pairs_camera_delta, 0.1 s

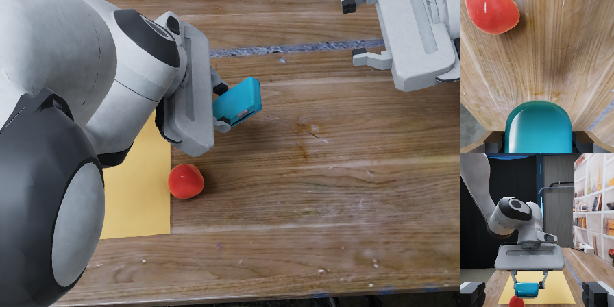R 166 -164 811, -98 14 12, -6 -86 51, 77. L -13 -71 907, 68 34 65, -5 -86 51, 52. Camera 906, 0 -50 -87

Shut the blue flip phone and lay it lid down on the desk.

R: position x=+3 y=-3 z=+0 rotation rx=-0.1 ry=+0.6 rz=-1.0 grip=+1 | L: position x=+1 y=+29 z=+1 rotation rx=-1.8 ry=-12.9 rz=+6.8 grip=-7
